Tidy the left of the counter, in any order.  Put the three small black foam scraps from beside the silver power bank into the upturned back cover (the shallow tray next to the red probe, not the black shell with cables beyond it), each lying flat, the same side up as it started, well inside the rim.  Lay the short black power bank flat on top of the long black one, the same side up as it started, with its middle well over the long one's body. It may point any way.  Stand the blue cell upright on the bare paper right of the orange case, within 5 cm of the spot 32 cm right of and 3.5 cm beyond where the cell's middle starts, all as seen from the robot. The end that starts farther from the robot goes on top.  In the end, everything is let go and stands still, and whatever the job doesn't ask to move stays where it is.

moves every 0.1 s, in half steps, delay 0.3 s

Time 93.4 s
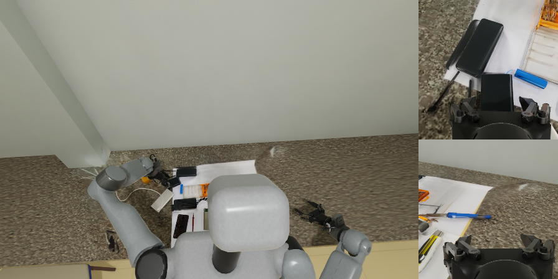C549 R617775367468558575591497542090e589757240 L433810420538591518544499410080e398677345

L504500502500500498460
L504500500500500498460
L502500500500500500460
L502500500500500500460
hold
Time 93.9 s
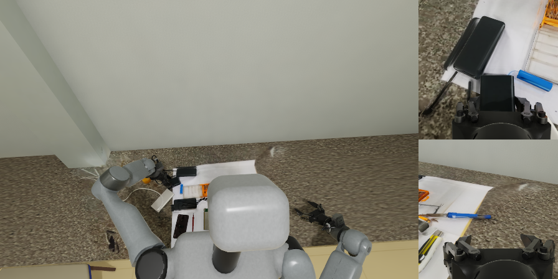C549 R617775367468558575591497542090e589757240 L433812421538590519545500411063e399679346

L502482500
L502462500
L509440511
L514432516
L546454543502502500490
L575480568500504498490
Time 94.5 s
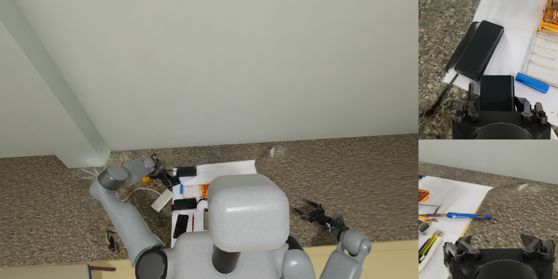C549 R617775367468558575591497542090e589757240 L434806421538591519545500411063e400677347

L591494578
L578500582502502500490
L554514562
L536528542e536548524
L512532519e515540512
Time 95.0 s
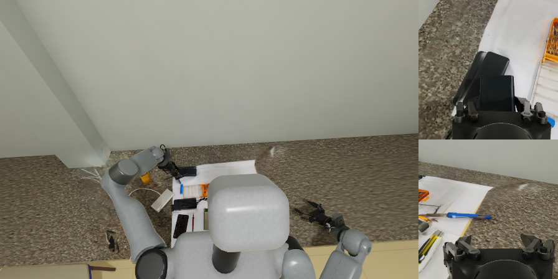C549 R617775367468558575591497542090e589757240 L450801435539591517543499410063e409678353

L507526509
L503510506
L503500506
L503496506
L503496506
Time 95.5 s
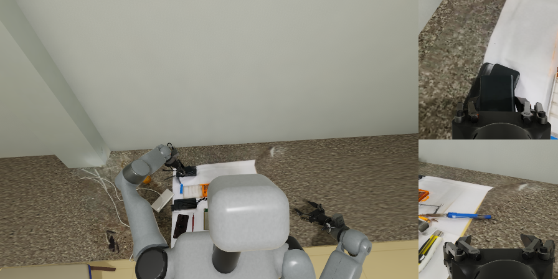C549 R617775367468558575591497542090e589757240 L455807440539591517543499410063e416685358

L503496506
L504496504
L506496503
L506496503
L504496504
L504496504
L504496504
L504496504
L504496504
L504496504
L504496504
L504496504
L504496502
L502498502
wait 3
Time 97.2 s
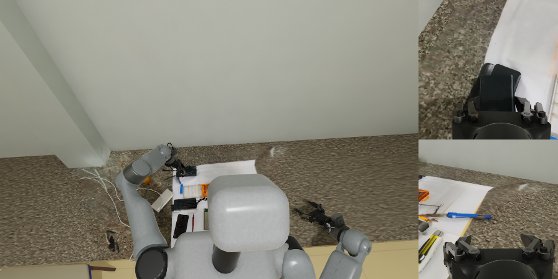C549 R617775367468558575591497542090e589757240 L455807441539590518543500410063e416686358

L502498500500502500516
L502500500500502500516
L500500500500500500514
hold
hold
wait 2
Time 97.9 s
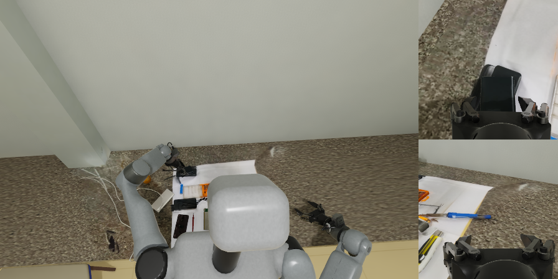C549 R617775367468558575591497542090e589757240 L455806441539590518542500409077e416685358

L498484498498496500500
L498466498498494500500
L498444496496488496460
L497436488495480493460
L491458467491468491461
L491482447485460488480
L489504433481458488492
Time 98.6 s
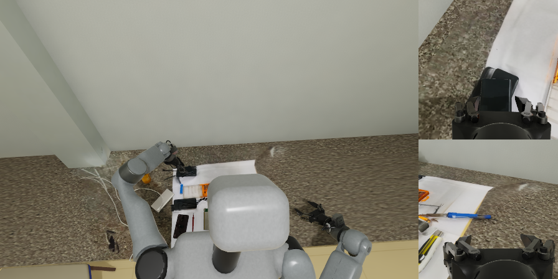C549 R617775367468558575591497542090e589757240 L454799440539590519549497413057e413681355

L493504435483458488500
L493504435483458488500
L493504433483458488500
L491504435485456488500e460484458
L491506433485456488500e466480460
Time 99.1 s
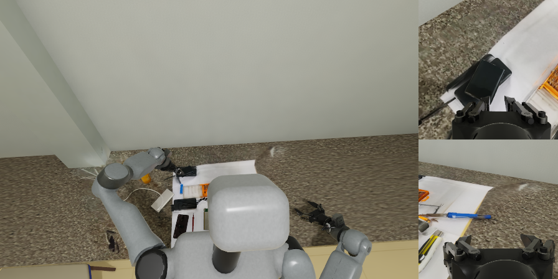C549 R617775367468558575591497542090e589757240 L450796426539589523579480442028e398675344

L487512434483458490500
L486516436483458488500
L491524451485464488500
L496532465487468491500e493504491
L498536482490476495500e507502509
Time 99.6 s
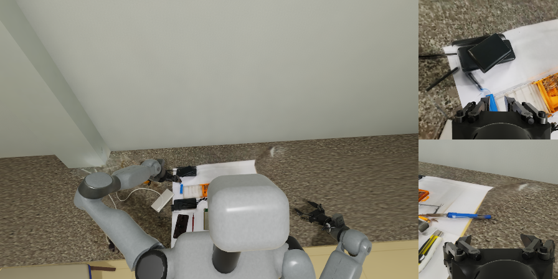C549 R617775367468558575591497542090e589757240 L447797412538589527592466482028e388674335

L495534489494486497500
L498520496498494498500
L496510496
hold
hold
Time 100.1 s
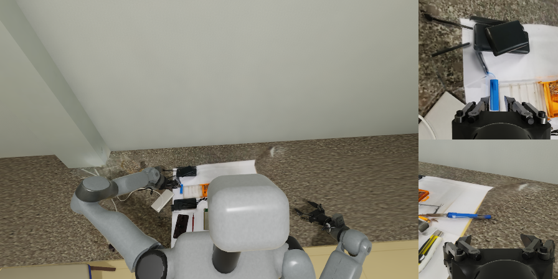C549 R617775367468558575591497542090e589757240 L446804407538588527592461501028e387676333

hold
L502516502498498502500
L506532505
L507534507
L509528509
L511520511
L511518509
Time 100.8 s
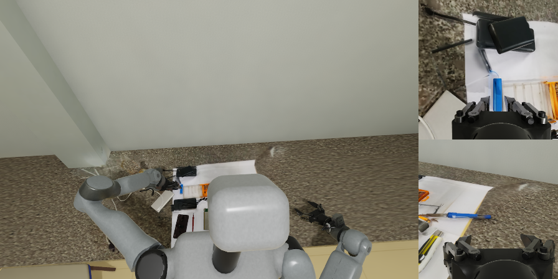C549 R617775367468558575591497542090e589757240 L446808408537589527592461502028e388678335

L507510507500498500472e516498518
L504504504500498500472e513494513
L496504500500502502483
L498504498498500500484
L498504498498500500484
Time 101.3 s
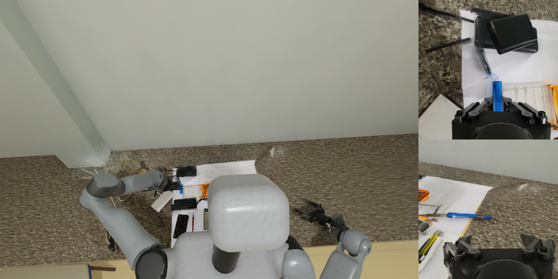C549 R617775367468558575591497542090e589757240 L449812410537589528592461503017e391680338

L498504498
L498504498
L498504498
L498504498
L498504498
L498504496
L498504496
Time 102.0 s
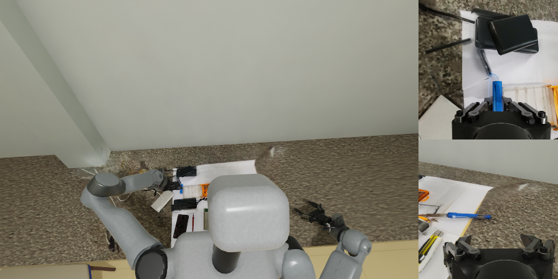C549 R617775367468558575591497542090e589757240 L449812410537589527592461503017e391679339

L494488497502508502490
L490474497502514504490
L489468505505524507490
L489472513509532509490
L482484516509538511490
L482488520509542511490e533476528
L480492522509544511490e541476532
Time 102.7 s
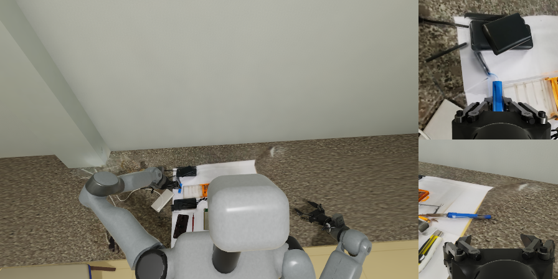C549 R617775367468558575591497542090e589757240 L446808409537590523593466486017e393676340

L478494522511544513490
L476498522511544513490
L482496520511544511490
L482496522511544511490
L480498520509544511490
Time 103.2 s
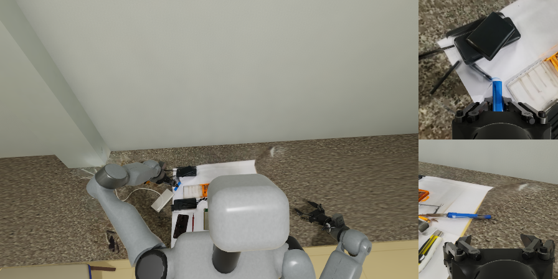C549 R617775367468558575591497542090e589757240 L441807412535592515582478447017e400672346

L480498520509544513490
L480498520511544513490
L484500518509542511490
L484502516509540511490
L489510511507534509490
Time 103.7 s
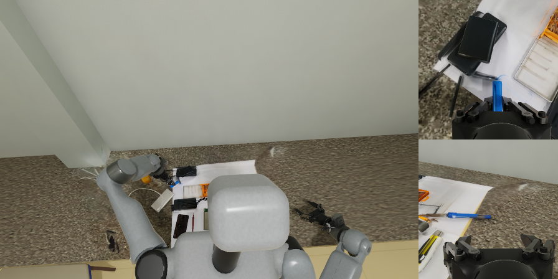C549 R617775367468558575591497542090e589757240 L436807417530595510554491417017e408671351

L493516507505526507490
L498520504504516504490
L500518502502510502490
L502510502502506500490
hold
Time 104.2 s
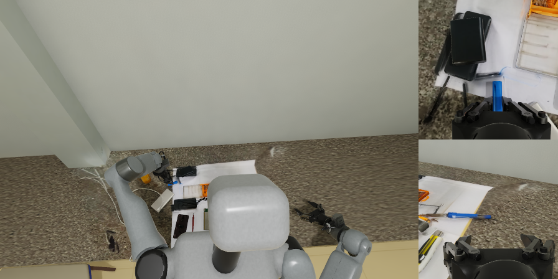C549 R617775367468558575591497542090e589757240 L434811419525597507531499405017e413672354

hold
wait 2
L500500500500500500516
L500500500500500500516
L500500500500500500513
hold
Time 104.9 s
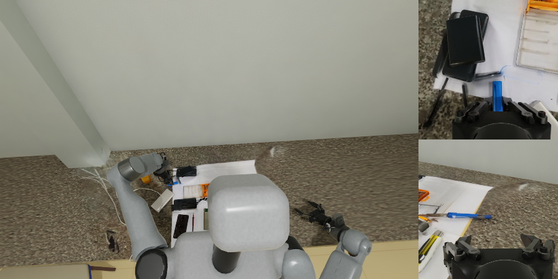C549 R617775367468558575591497542090e589757240 L434812419525597508528500404018e414673355

hold
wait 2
L502498500497500508500
L504498502495500514500
L512496505494502523500
L506496505491500531500
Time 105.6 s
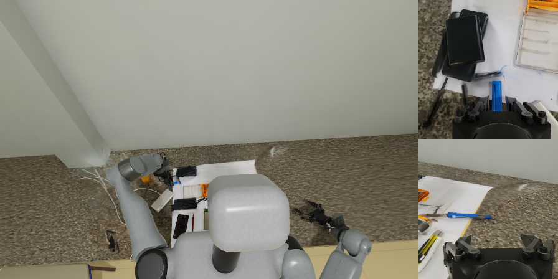C549 R617775367468558575591497542090e589757240 L433812419524597507528500404032e415673356

L514496505490502537500
L510498505488500541500
L512502503488500537500e568526523
L507502507491500531500e554534518
L512502505494500519500
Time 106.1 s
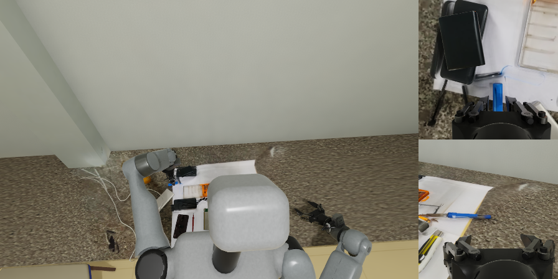C549 R617775367468558575591497542090e589757240 L435812419493600498528500404032e430673362

L511502507497500514500
L498500504499498508500
hold
hold
hold
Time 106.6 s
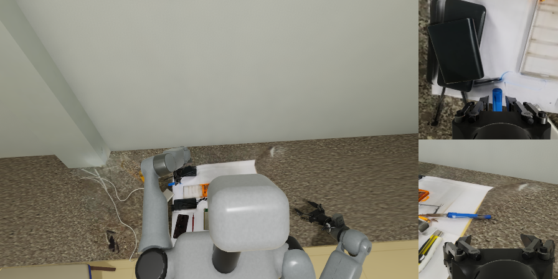C549 R617775367468558575591497542090e589757240 L437812420476597493528500404032e442678365

L502500500500500500469
L504502500500500500469
L504502500500500500480
L504502500500500498484
L504502500500500498484
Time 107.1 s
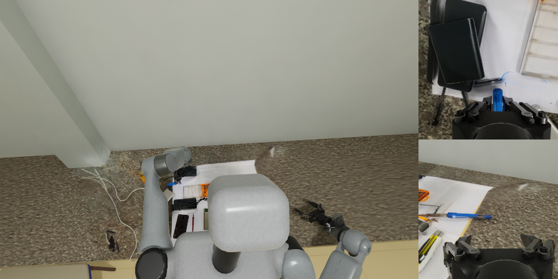C549 R617775367468558575591497542090e589757240 L437812420475597493528500404019e443678365

L504502500500500498484
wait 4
L508482499505498492490
L514464499508496485490
L534448501513494473490
L554444504518494464490
L582460500518492458490
L604478501521492456490
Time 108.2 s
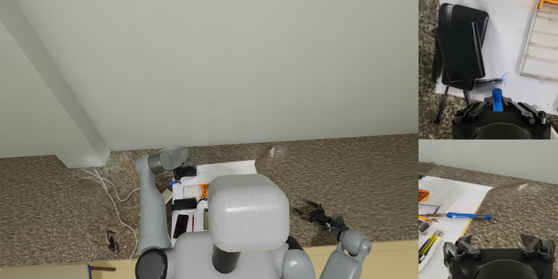C549 R617775367468558575591497542090e589757240 L439808421484599497530502405017e437673363

L617488498521494454490
L615488496521492454490e426522472
L615488498521492454490e430538475
L617490494519494454490
L617488498519492454490
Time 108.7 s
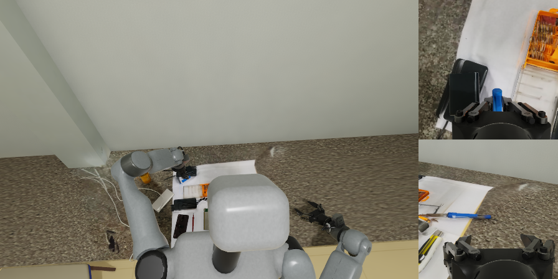C549 R617775367468558575591497542090e589757240 L465799425525595521540509409017e418668356

L615490500521492454490
L613492498521494454490
L611492495519492454490
L611492499519492454490e498590500
L613492500521492454490e514596505
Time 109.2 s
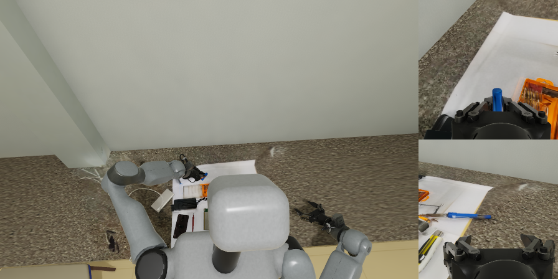C549 R617775367468558575591497542090e589757240 L492796426556573539549508413017e407679352

L600500502520492460490
L595508500516494463490
L570522501511496475490
L546536501507498487490e552546517
L528530505505500492490e547524517
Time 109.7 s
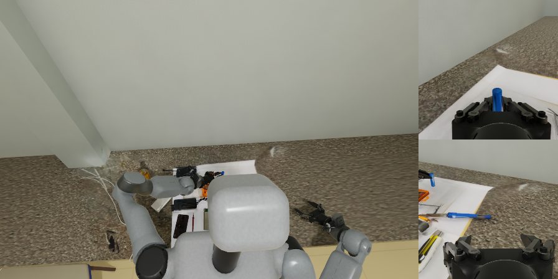C549 R617775367468558575591497542090e589757240 L519793427575536555558502419017e410700353

L518532502
L506520501
L504508498
hold
hold
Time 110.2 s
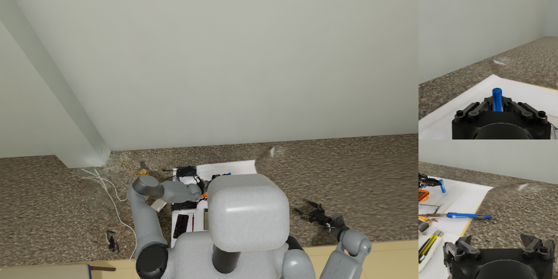C549 R617775367468558575591497542090e589757240 L529800428577526558560500420017e419711356

L504502496
L504502496
hold
hold
hold
hold
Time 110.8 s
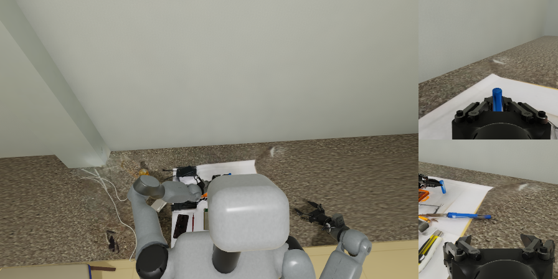C549 R617775367468558575591497542090e589757240 L529800428578526557559500420017e420711356

L500502500
L500504500
L500504500
L500504500
L500504500
L500506500e511496507
L500506500e513494507
L500504500
L496506500
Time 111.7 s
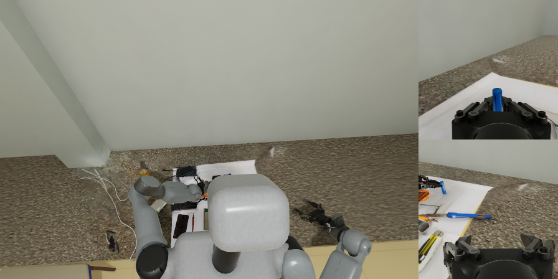C549 R617775367468558575591497542090e589757240 L529801428578526557559500420017e421712356

L500500500
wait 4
L500500500500500500530
L500500500500500500530
L500500500500500500525
L500500500500500500508
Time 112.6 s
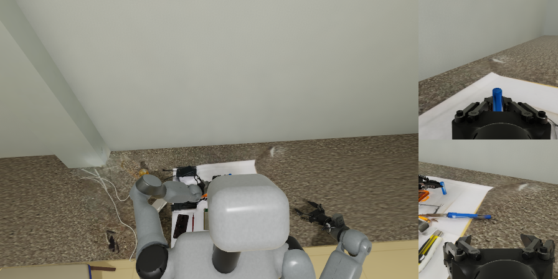C549 R617775367468558575591497542090e589757240 L529802428578526557559500419020e422711357

hold
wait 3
L487494491
L474488481
L457470471
L449454465
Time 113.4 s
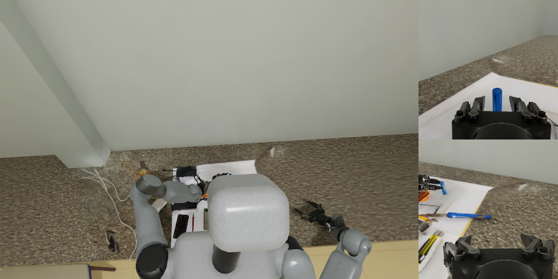C549 R617775367468558575591497542090e589757240 L529801428578526557559500419046e421710357

L455440465
L463436468
L476450475
L482466484e464484478
L491486491e479498486
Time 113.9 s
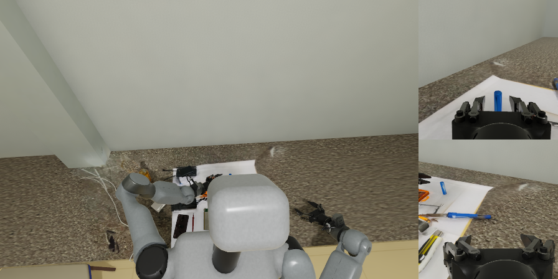C549 R617775367468558575591497542090e589757240 L518790420578526557559500420046e410701353

L498492500
L502496498
L502496498
L502496500
L502496500
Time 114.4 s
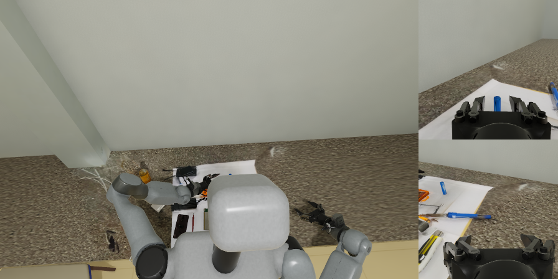C549 R617775367468558575591497542090e589757240 L515786418578526557559500420046e404697350

L502496502
hold
hold
hold
L500496502
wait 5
